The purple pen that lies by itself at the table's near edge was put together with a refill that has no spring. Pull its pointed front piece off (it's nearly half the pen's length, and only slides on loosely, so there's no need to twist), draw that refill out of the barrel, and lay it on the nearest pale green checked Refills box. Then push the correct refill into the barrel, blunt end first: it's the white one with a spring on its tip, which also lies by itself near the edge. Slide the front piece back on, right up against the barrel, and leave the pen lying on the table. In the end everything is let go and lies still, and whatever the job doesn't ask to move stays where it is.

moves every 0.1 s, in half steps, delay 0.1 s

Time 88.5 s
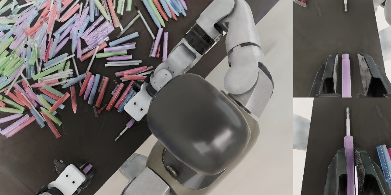C581 R488763280451571449427498568010e540709330 L465761249554565554572498430025e469706202

L480498491
L480498491
L482496492
L482496492
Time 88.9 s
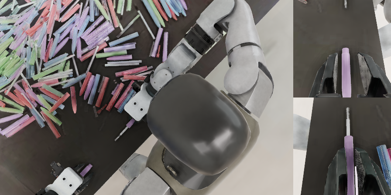C581 R488763280451571449427498568010e540709330 L464761248554565554572498430025e469707202

L482498492
L482498492
L482498492
L482496492
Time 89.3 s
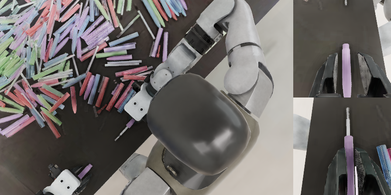C581 R488763280451571449427498568010e540709330 L463761247554565554572499430025e469707203

L482496492
L483496491
L483498494e490490507
L483498494e487490507
